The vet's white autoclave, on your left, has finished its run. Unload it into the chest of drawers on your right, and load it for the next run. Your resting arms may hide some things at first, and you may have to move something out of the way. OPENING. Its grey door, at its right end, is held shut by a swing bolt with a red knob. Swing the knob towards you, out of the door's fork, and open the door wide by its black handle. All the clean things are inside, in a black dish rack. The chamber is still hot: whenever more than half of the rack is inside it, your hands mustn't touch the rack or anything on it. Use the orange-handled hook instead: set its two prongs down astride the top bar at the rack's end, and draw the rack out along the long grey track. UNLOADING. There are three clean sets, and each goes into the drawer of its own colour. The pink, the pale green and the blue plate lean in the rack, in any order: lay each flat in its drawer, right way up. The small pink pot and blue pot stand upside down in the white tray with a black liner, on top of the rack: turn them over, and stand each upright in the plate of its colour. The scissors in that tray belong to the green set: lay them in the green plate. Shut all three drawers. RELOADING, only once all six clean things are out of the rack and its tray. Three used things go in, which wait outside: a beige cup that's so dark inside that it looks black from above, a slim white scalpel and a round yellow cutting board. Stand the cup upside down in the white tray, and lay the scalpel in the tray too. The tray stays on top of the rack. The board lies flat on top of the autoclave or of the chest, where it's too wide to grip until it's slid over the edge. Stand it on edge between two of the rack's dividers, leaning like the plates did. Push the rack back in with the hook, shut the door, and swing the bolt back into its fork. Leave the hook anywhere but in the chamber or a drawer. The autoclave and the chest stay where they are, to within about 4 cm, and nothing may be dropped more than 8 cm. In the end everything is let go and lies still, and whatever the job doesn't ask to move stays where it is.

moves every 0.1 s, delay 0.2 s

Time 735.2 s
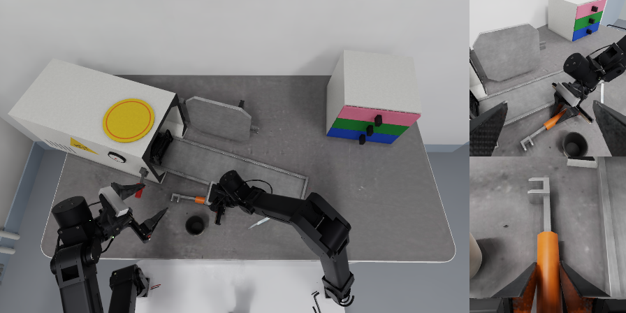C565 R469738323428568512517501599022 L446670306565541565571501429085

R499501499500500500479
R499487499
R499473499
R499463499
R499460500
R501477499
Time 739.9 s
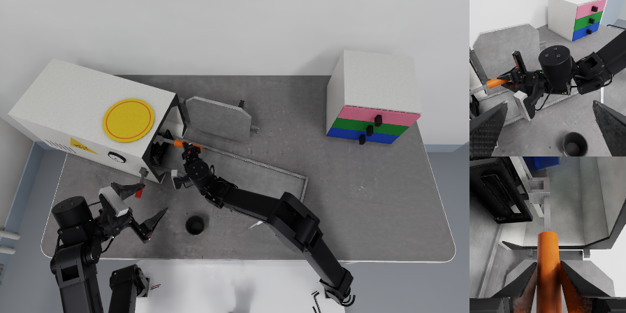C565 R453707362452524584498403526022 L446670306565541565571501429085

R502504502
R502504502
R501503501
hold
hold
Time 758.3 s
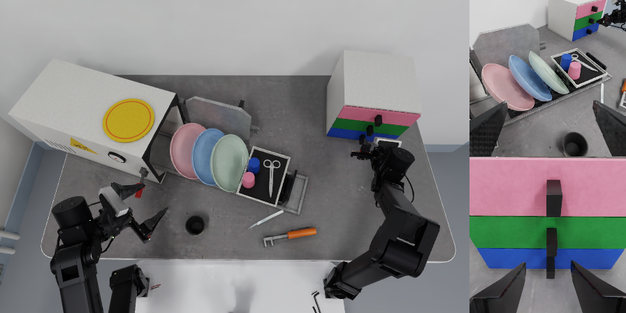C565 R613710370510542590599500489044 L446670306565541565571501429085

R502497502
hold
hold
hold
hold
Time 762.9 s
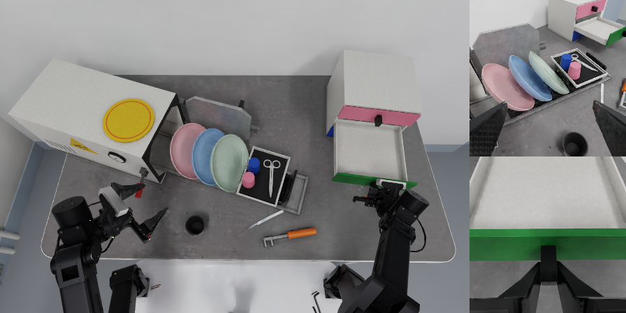C565 R608716328510566574599500487014 L446670306565541565571501429085

R499500496
R499500496
R499501496
R499501497
R499500498
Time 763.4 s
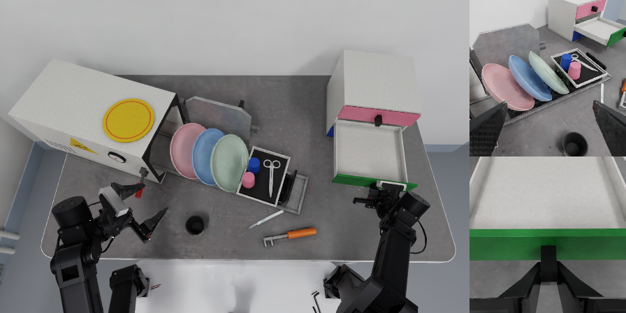C565 R608716327509566574599501487014 L446670306565541565571501429085

hold
hold
hold
hold
R500500500499500500521
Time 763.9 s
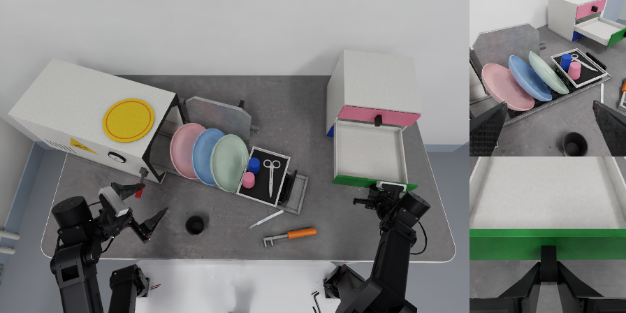C565 R608716327509567574599500487014 L446670306565541565571501429085

R500500500499500500521
R501499501501501500513
R502497503
R502497502
R501498501
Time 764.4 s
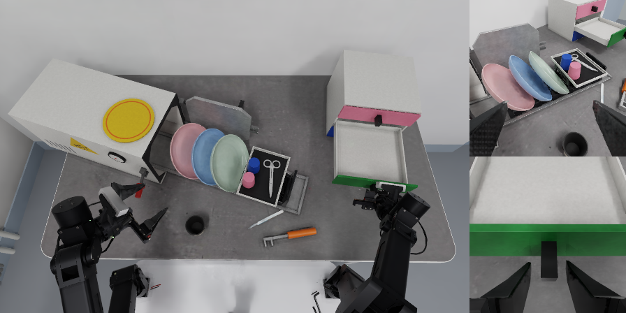C565 R608716326509568573599500488034 L446670306565541565571501429085

hold
R496480493
R491460485500499500500
R477468488500496501500
R464490492498494502500
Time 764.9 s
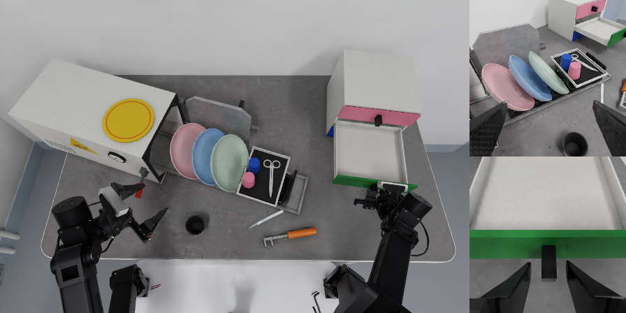C565 R608710325511567574599499487034 L446670306565541565571501429085

R461500495497495502500
R463500497498496500500
R464501498498496500500
R464502498498496500500
R465502499499497500500
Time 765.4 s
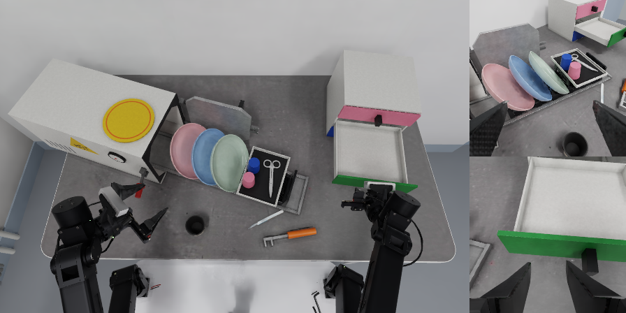C565 R591703323504566575600498497034 L446670306565541565571501429085

R465502499499497500500
R465501499499497500500
R465501499499498499500
R466501499499498499500
R467500500499498499500
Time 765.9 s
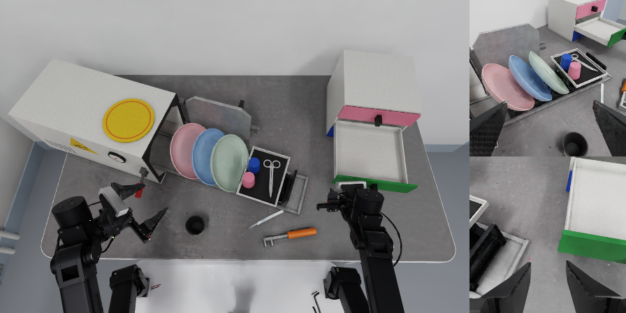C565 R572703323496567574600498507034 L446670306565541565571501429085

R467499501500498499500
R466498501501498499500
R466497502501498499500
R466496503501497499500
R466497503501497500500
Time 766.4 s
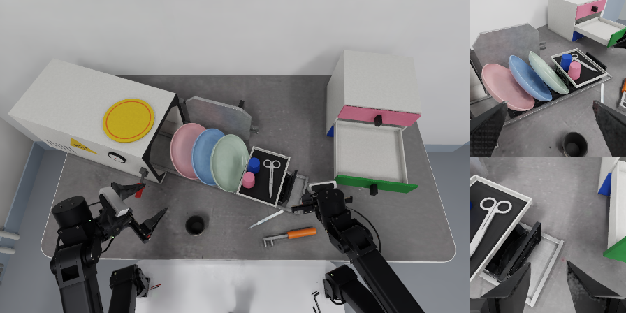C565 R553704323491568572599496516034 L446670306565541565571501429085

R465497503501497500500
R465497502501497499500
R465497503501497499500
R465497503501497499500
R465497503501497499500
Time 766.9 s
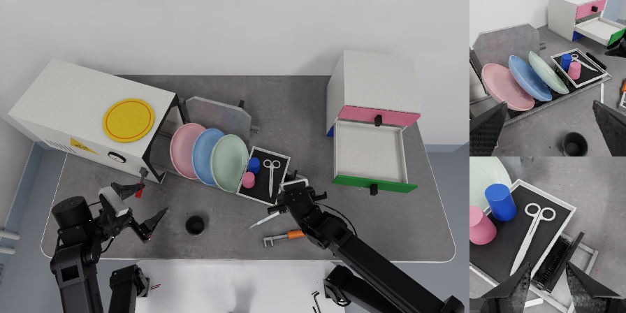C565 R535703323486569571597495524034 L446670306565541565571501429085

R465497502501497499500
R465498502501497499500
R464498502501496499500
R464498503501496499500
R464498503501496499500
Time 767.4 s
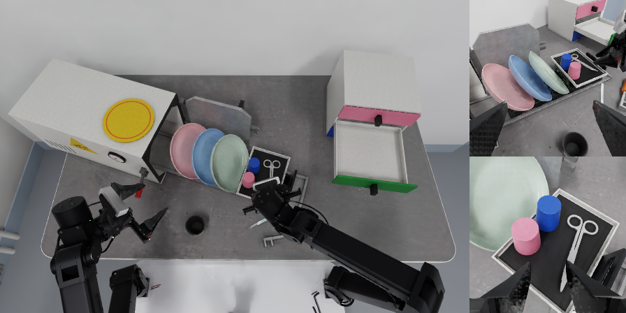C565 R516703324481569570594494532034 L446670306565541565571501429085

R465498502501496499500
R464498502501496499500
R467499502501496499500
R479500501
R484500501501499498500
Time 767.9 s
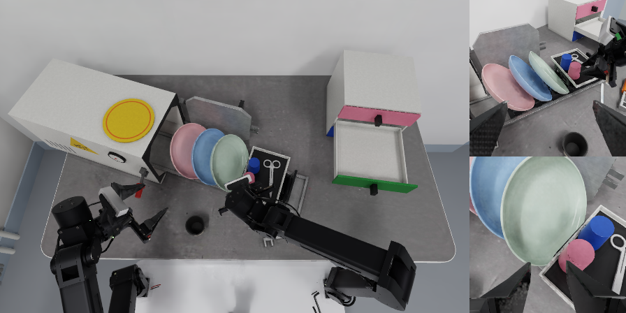C565 R498702324475569568591493541034 L446670306565541565571501429085

R484500502501499498500
R485501501501498498500
R488502501
R490501501
R492501501500499498500
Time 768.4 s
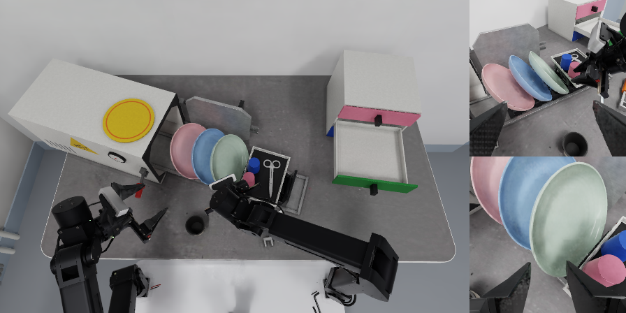C565 R488702324472569567589493544034 L446670306565541565571501429085

R494501501
R494502501
R494503500500499498500
R494503500
R497503500
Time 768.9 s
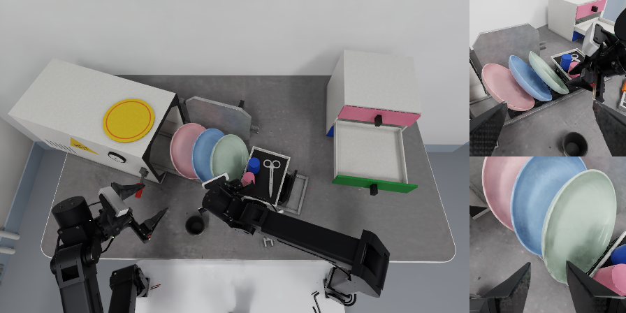C565 R484701325472569567589493545034 L446670306565541565571501429085

R499503500
R501502500
R501502500
R501502500
R501502500
R501502500
hold
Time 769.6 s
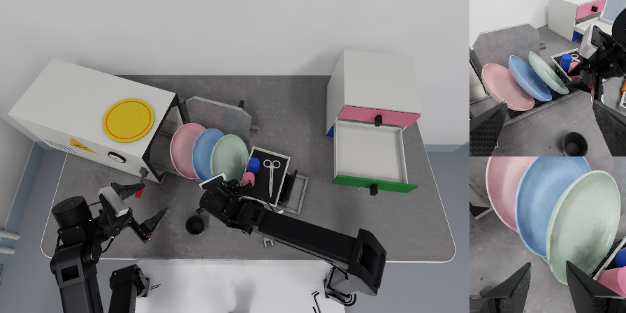C565 R483701325471569567589492546034 L446670306565541565571501429085

hold
hold
R496511510501499500500
R492521520502498500500
R492520519
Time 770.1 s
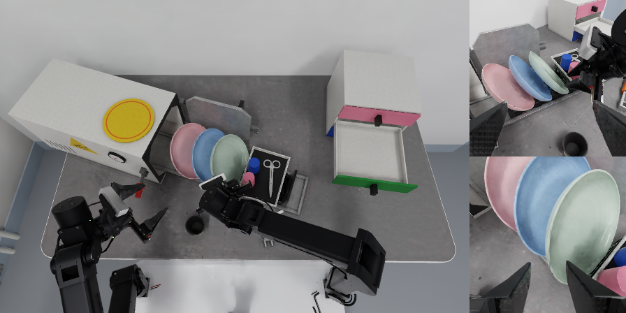C565 R482702325472569567588491546034 L446670306565541565571501429085

R492515517
R490513516
R493510511500499501465
R496503504500499501465
R497498501500499502480
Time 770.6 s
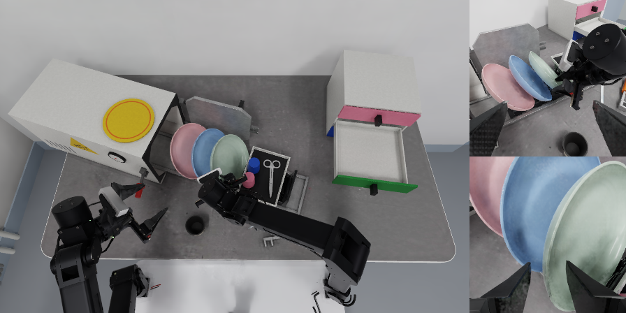C565 R480712334473568568588489546027 L446670306565541565571501429085

R501499502500501501495
R501499502
R501499502
R496485503
R491471504
R489464505
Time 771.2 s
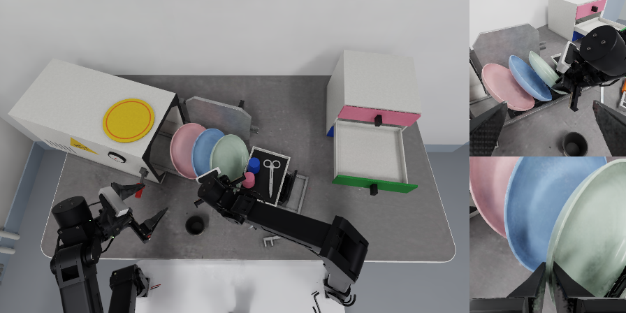C565 R478711334471569567587491548005 L446670306565541565571501429085

R488466503
R488469501
R488468500
R493481499
R498496498
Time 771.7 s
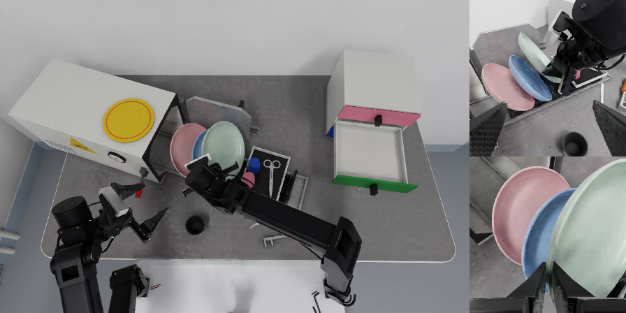C565 R472694337471567568588491547004 L446670306565541565571501429085

R500504498
R499502498
R498500498
R498500499
hold
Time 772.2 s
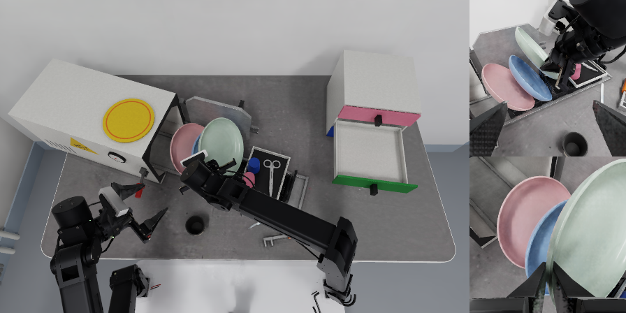C565 R471691337472568567588491547004 L446670306565541565571501429085

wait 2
R508478499503500502496
R517456500505500504496
R523442501507500506496
R525441502507500506496
R530449501505500502496
R534453500503500500496
R537466499501500497496
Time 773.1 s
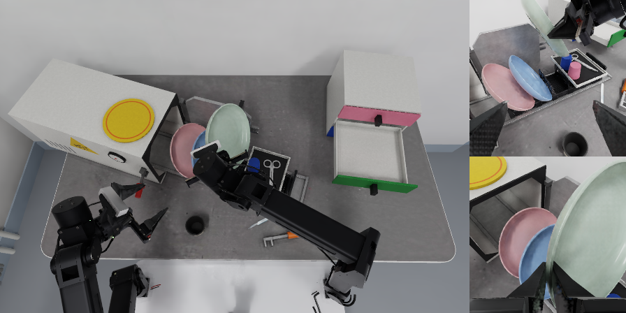C565 R479670337467560573589495545004 L446670306565541565571501429085

R536479498499499495496
R536486497497499493496
R522492497498499495496
R524496497497499494496
R531498498496500492496
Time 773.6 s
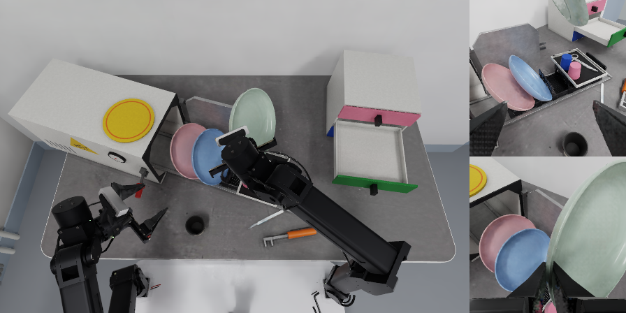C565 R496656337471561574590490543004 L446670306565541565571501429085

R540497498495501491496
R527497497497500494496
R525499496496499493496
R531500497495499492496
R539499498495500490496
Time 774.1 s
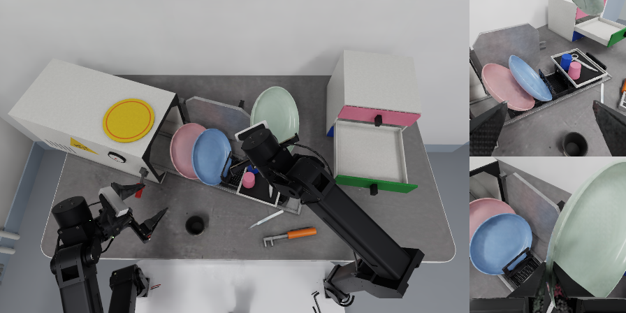C565 R509655337479568571589483542004 L446670306565541565571501429085

R526499497497500493496
R525499496496499493496
R532500497495500492496
R540500497495501490496
R526500496496500493496
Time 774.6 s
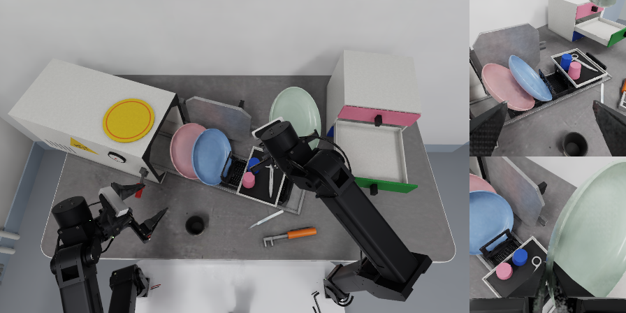C565 R523655337490574566587474542004 L446670306565541565571501429085

R525499496496499494496
R532499497495499492496
R539500497495500490496
R525500496496500493496
R524499496496499494496
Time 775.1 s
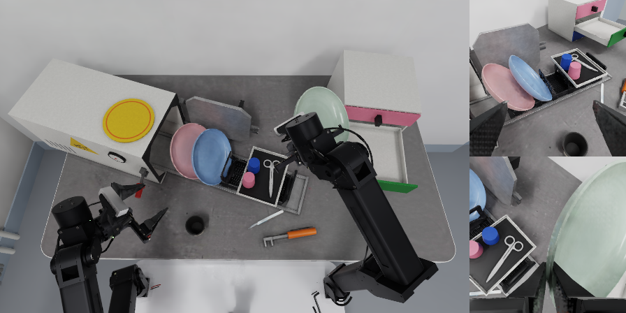C565 R539655337502579561584466542004 L446670306565541565571501429085

R532499497495500492496
R539500497494501490496
R525501497496500493496
R524501497496499493496
R531501497495500492496
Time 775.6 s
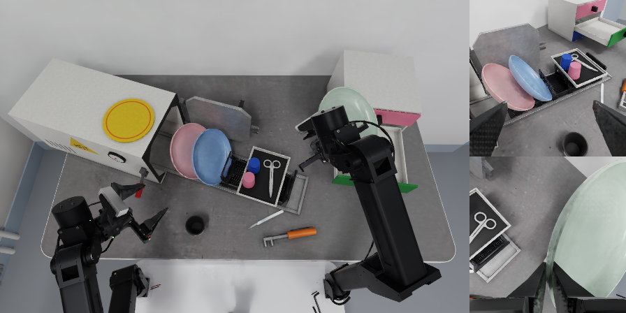C565 R554654337513582556580458542004 L446670306565541565571501429085

R539501497494501490496
R525501497495499493496
R523507497494499493496
R529512497492499493496
R536514497490500492496
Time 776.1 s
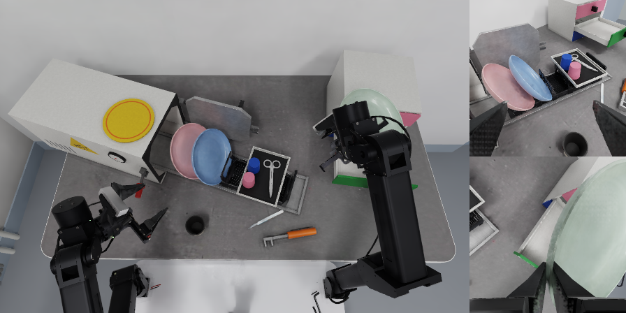C565 R568655336524583550575452544004 L446670306565541565571501429085

R521508498494499495496
R515515498492499496496
R518525499489499496496
R523529498488500495496
R519531499488500496496
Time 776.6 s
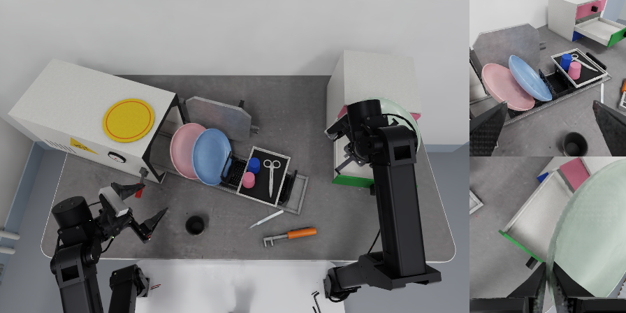C565 R579660336533586540571450550004 L446670306565541565571501429085

R516532499487499497496
R514531499488499498496
R509521498492499499496
R507516498494500499496
R507516498493500499496
